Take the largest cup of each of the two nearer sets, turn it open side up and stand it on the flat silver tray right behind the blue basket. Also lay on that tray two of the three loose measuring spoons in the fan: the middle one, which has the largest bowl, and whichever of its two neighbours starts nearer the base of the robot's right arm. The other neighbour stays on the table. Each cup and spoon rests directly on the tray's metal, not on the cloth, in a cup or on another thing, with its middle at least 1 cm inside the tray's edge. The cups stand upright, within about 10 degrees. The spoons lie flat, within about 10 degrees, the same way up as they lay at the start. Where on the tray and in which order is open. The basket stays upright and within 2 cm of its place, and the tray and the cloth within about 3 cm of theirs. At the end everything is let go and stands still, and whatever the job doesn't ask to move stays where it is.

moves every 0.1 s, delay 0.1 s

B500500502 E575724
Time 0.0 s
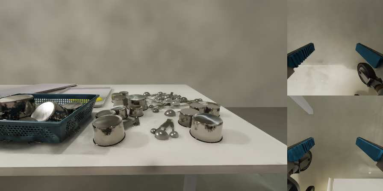C515 R607655311500596528600499501092e639633261 L393658333500597522600500500092e373634276 E501520

R502499502 L498501498 E575724
R502499501 L498502498 E529678
R502499501 E503608
R503499501 E501536
R503499501 L498501500
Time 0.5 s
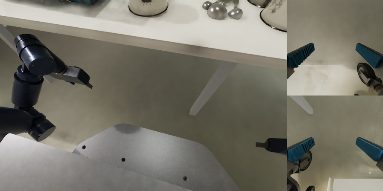C559 R623639273508596527597499476092e641617216 L422643350506597522597500474092e388619299 E515559

hold
hold
R503500500500501500500 L500503498
R505500499500503501500 L500507496
R510500498501506502500e516490488 L500514492498500499500
R515500497501509502500e522487483 L500520488497500499500e483503488
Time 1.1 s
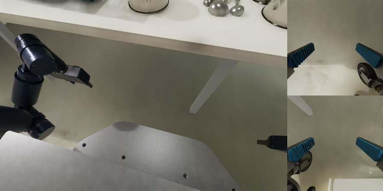C560 R625639273508596528596500472092e642617215 L422645348506598521597500474092e387620297 E515560

R522500494501512503500 L500527482496500499500e478505481
R527500493501515504500 L499533477495500499500
R529500492501517504500 L498537471495499499500
R530500492501518505500e514490475 L497539467495499499500
R531501492501518505500e515488474 L496539464494499499500
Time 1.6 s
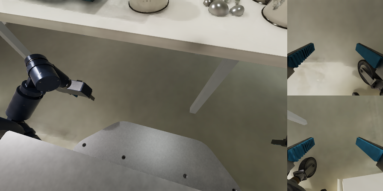C560 R636639270508596528587507450092e648613206 L422659338508599514597496475092e380624286 E515560

R532500492501518505500 L496537463494499499500
R531500492501518505500 L495534461494499499500
R531501492502518505500 L494533460494499499500
R531501492502518505500 L493531458495500499500
R531500492501518505500 L492529456495499500500
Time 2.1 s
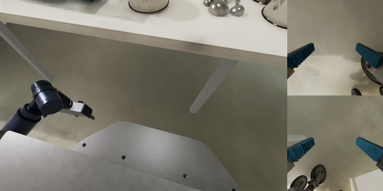C560 R653639266508596527563516424092e651610195 L419678318510599504597491477092e374628264 E515560

R529500493501517505500e505495491 L492525459495499500500
R527500494501516504500e504495492 L493520462496500500500
R523500495501512503500 L494515469497499500500
R518500496501510503500 L495512475497499500500
R512500497501507502500 L496508484
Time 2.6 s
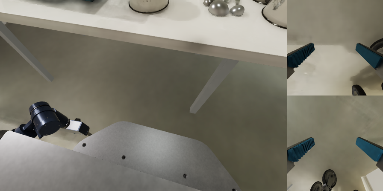C560 R668639262508596527534522409092e653609191 L415691296510599496597489480092e369625243 E515560

R507500498500504501500 L497504490
R503500499 L499502495e504501493
Le505502497
hold
hold
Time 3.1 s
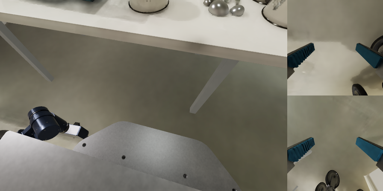C560 R671639262508596526528523407092e653609191 L415692293510599495597489480092e370624238 E515560

hold
R500493500e500493499 L500493500e500493502
R500486500e500486499 L500486500e500486502
R500482500e500484500 L500482500e500485501
R500483500e498484499 L500484500e501482500
R500482500e498482499 L500482500e501481500
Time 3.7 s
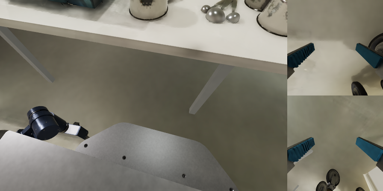C560 R666639261509596526526523406092e647609191 L409693296510599495597489479092e363625242 E515560

R500483500e499483499 L500482500e501482501
R500482500e499483499 L500482500e501482501
R500482500e499483499 L500483500e501483501
R500483500e500483499 L500483500e500483501
R500483500e499483499 L500482501e500483501
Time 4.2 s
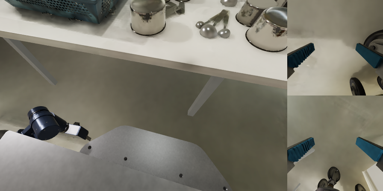C560 R668641261508596526527523407092e650611191 L412695293510599495597489479092e366627239 E515560

R500482500e499482499 L500482500e501482501
R500482500e500482499 L500482500e501482501
R500482500e499483499 L500483500e501483501
R500483500e499483499 L500483500e501483501
R500483500e499483499 L500482500e501483501
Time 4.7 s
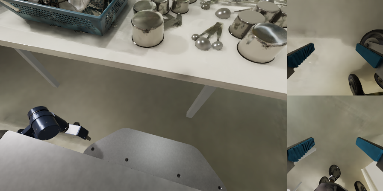C560 R671640261509596526527523406092e652610191 L415694295510599495597489479092e369625241 E515560

R500482500e499483499 L500482500e501483501
R500482500e499483499 L500482500e501483501
R500482500e499483499 L500482500e500483501
R500483500e499483499 L500483500e500483501
R500483500e499483499 L501483500e501483501
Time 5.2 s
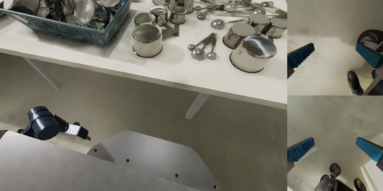C560 R670639257508596526527523407092e652609186 L413693289510599495597489479092e368625235 E515560

R500482501e499482499 L500482500e501483501
R500482500e499482499 L500482500e501482501
R500482500e499483499 L500483500e500483501
R499483500e499483499 L500483500e500483501
R500483500e499483499 L500482500e501483501
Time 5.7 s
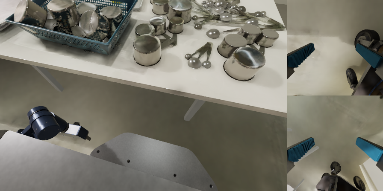C560 R676639261508596526528523407092e659608191 L419692291510599495597489480092e374624237 E515560

R500482500e499482499 L500482500e501483501
R500482500e499482499 L500483500e501483501
R500483500e499483499 L501483500e501483501
R500483500e499483499 L500482500e500483502
R500482500e499483499 L500482500e500483501
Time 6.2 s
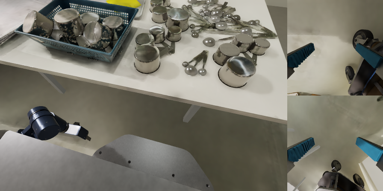C560 R672640262508596526528523407092e654610191 L415694293510599495597489480092e370625239 E515560

R500482501e499482499 L500482500e501483501
R500482501e499482499 L500482500e501483501
R500482500e499483499 L500483500e501483501
R500483500e499483499 L500483500e501483501
R500483500e499483499 L500482500e501483501
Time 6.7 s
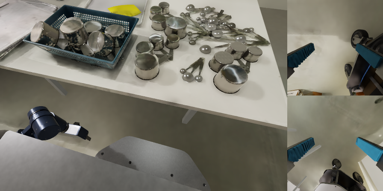C559 R670640262508596526527523407092e652610191 L413694294510599495597489479092e368625240 E515560

R500482500e499483499 L500482500e500482501
R500482500e499483499 L500483500e500482501
R500483500e499483499 L500483500e501483501
R500483500e499483499 L501482500e501483501
R500482500e499483499 L500482500e501483501
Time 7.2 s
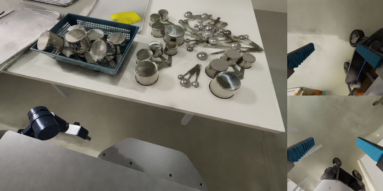C560 R666639262508596526527523407092e648609192 L410693295510599495597489479092e364625241 E515560

R500482500e500483499 L500482500e501483501
R500482500e499483499 L500483500e501483501
R500483500e499483499 L500483500e500482501
R500483500e499483499 L500482500e500482501
R500482500e500482499 L500482500e501483501
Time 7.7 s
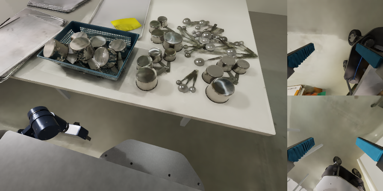C560 R670638262508596526527523407092e652608191 L414692294510599495597489479092e368623240 E515560

R500482500e500482499 L500482500e501483501
R500483500e499483499 L500483500e501483501
R500483500e499483499 L500483500e501483501
R500482500e499483499 L500482500e501483501
R500482501e499483499 L500482500e501482502
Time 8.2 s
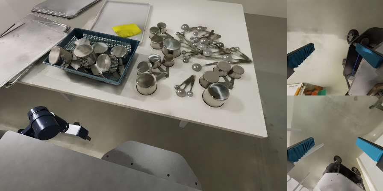C560 R671638262508596526527523407092e652608192 L414692295510599495597489479092e369624240 E515560

R500482501e499483499 L500482500e500482501
R500482500e499483499 L500483500e501483501
R500483500e499483499 L500483500e501483501
R500483500e499483499 L500482500e501483501
R500482500e499483499 L500482500e501483501
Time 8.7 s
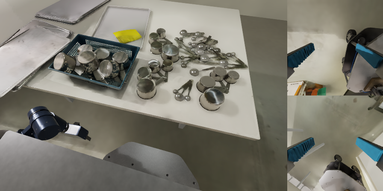C560 R671642261508596526527523406092e652611190 L414695294510599495597489479092e369627240 E515560

R500482500e499483499 L500483500e500483501
R500483500e499483499 L500483500e500483502
R500489500e499489499 L500488500e501489501
R500495500e499495499 L501495500e501496501
Re499499499 Le501498501
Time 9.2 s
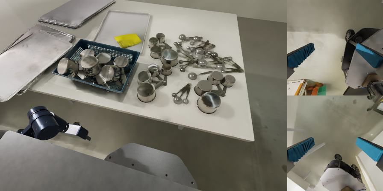C559 R666641262508596526527523407092e647610192 L409694295510599495597489479092e363625241 E515560

Re498499499 Le501498501
Re498499499 Le501498501
Re498499499 Le501498501
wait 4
R500493500e499493499 L500492500e499493502
R500486500e499486499 L500485500e499485502
R499483500e499483499 L500483501e500483501
R500482500e500483499 L500483501e501483501
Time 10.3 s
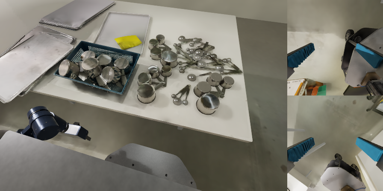C560 R671639264508596526528523407092e653609194 L414692296510599495597489480092e368624242 E515560

R500482500e500483499 L500482500e500483501
R500482500e499483499 L500482500e500482501
R500482500e499483499 L500483500e501482500
R500482500e499483499 L500482500e501483500
R500483500e499483499 L500482500e500483501
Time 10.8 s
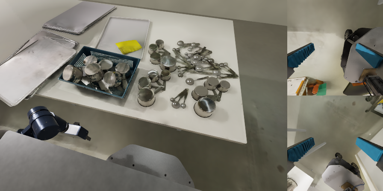C560 R671637259508596526527523407092e653607189 L415691292510599495597489479092e369623238 E515560

R500483500e499483499 L500483500e500483501
R500482500e499483499 L500482500e500483501
R500482500e499483499 L500482500e500482501
R500483500e499483499 L500483500e501483501
R500483500e499483499 L500482500e501483501
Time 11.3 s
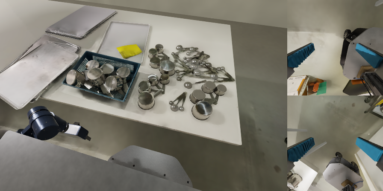C560 R670640260508596526526523406092e651609190 L413693294510599495597489479092e367625241 E515560

R500482500e499482499 L500482500e500483501
R500482500e500482499 L500483500e500482501
R500483500e499483499 L500483500e501483501
R500483500e499483499 L500482500e501483501
R500482500e499483499 L500482500e501483501
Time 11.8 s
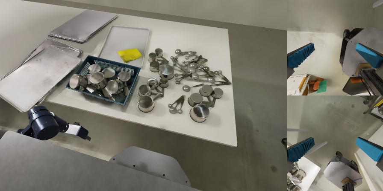C560 R669639262508596526527523406092e651608192 L412692295510599495597489479092e366624241 E515560

R500482500e499483499 L500482500e501482501
R500482500e499483499 L500482500e500482502
R500482500e500483499 L501483500e500483502
R500489500e499489499 L500489500e501489501
R500496500e499496499 L500496500e501496501
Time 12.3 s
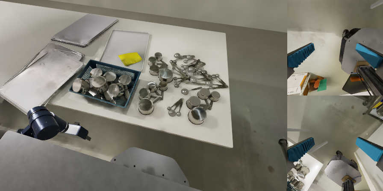C560 R671639260508596526527523407092e653609190 L414693292510599495597489479092e368625239 E515560

Re499499499 L500499500e501499501
Re499499499 Le501499501
Re499500499 Le501499501
Re498500499 Le501499501
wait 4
R498501502 L500499499498499499500
R495502504500500501500 L500498496496499498500
R490504508500500503500 L501494494494498496500
R486506512500501504500 L502492491491496495500
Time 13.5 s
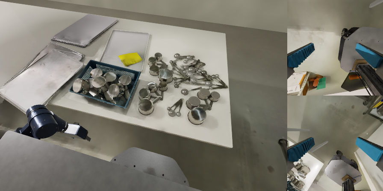C560 R670640261508596526527523407092e653609190 L414692291512599492597487480092e368625239 E515560

R480508516500501505500 L505484489488496492500
R474509519499501506500 L508476488486496489500
R467510523499501507500 L512463491486498485492
R462511527499501508500 L516451493486500481492e504502522
R458511528498501508500 L515443499490504480493e501500526
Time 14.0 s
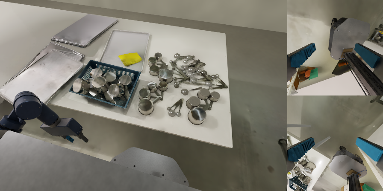C560 R656645272497597525522525406092e649614201 L419678285533589469593463492086e367625247 E515560

R456510528497501508500 L514438504494507479495
R454508526497501507500 L509437507499510480493
R453506525497501506500 L505437510503513481494
R453505524496501506500e485502530 L500443515508515484492e470476535
R452504523496501505500e485500529 L497449518512516486493e466470534
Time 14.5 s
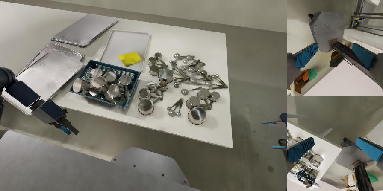C560 R631650286484597519516522404092e640618218 L424646287555571456570432479074e364622264 E515560

R451503521496501504500 L493457523515515490492
R450501520495501503500 L492463529518515492494
R450500518495501502500 L490471539519514496492e484470538
R449500516495501501500 L490477547521512500493e483465537
R449500514494501499500 L488482554522508505493
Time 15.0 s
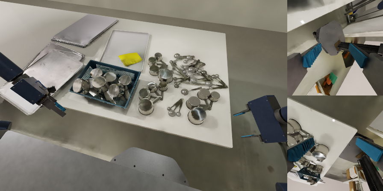C560 R607652296479597512512514402092e630618233 L421627301555574462550434443060e353609282 E515560

R448498513494502498500e473491530 L487487558522506507494
R449498510495503496500e473489528 L485489560521505509494
R452498509495503494500 L483490560520503511495e495470526
R458499507496504492500 L483491554518502511500e495472520
R463499505498505490500 L483492547516501511500
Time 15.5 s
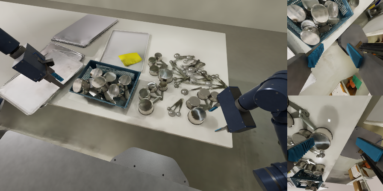C560 R577652303487599501506501400092e612614250 L412621336537593493548475416051e350593300 E515560

R474499504499504491500 L485492536512501509495
R482499503500503493500 L488493527509501507500
R489499502500503495500 L492494518506500505500
R494499501500502497500e500493506 L495495512504500503500
R498499501e505495504 L498497506
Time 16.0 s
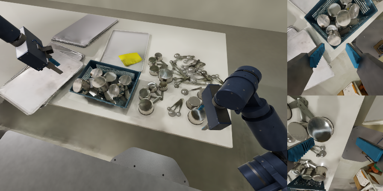C560 R566652304499600499499499400092e599611256 L405619352523597510549497413046e350586305 E515560

hold
hold
L501498499
B502504495
B505508489
B507513484
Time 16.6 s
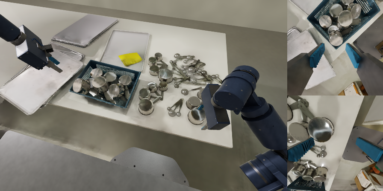C560 R566651305501600500498500400092e600609257 L405618354522597512549500413046e350585306 E515560

B509516482
B510517480
B510518480
B510518480
B510518480
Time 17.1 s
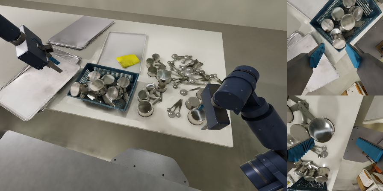C561 R566653302501600500499500400092e601611254 L404620349522597512550500413046e350587300 E515560

B510518480
B511518479
B511518479
B511518479
B510518479
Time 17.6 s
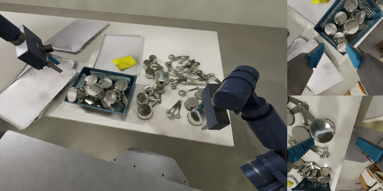C560 R566652309501600500498500400092e600610262 L405619358522597512549500413046e350586309 E515560

B510518479
B510518480
B510518479
B510518480
B510518479
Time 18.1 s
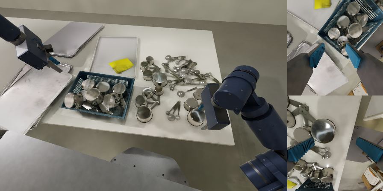C560 R563656303501600500497500400092e597614256 L402623353522597512549500413046e347590305 E515560

B510518479
B510518479
B510518479
B510518480
B510518480
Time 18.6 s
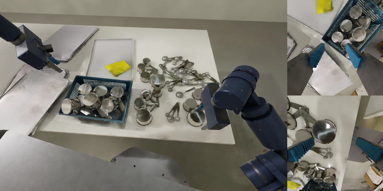C560 R565649305501600500498500400092e600607258 L404616355522597512549500413046e349583307 E515560

B510518480
B510518479
B510518479
B510518479
B510518479
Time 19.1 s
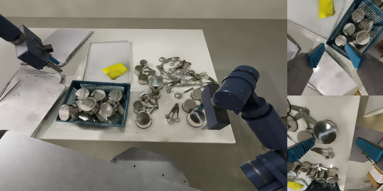C560 R566650308501600500498500400092e601608260 L406617357522597512549500413046e351584309 E515560

B510518479
B510518479
B510518480
B510518480
B510518479
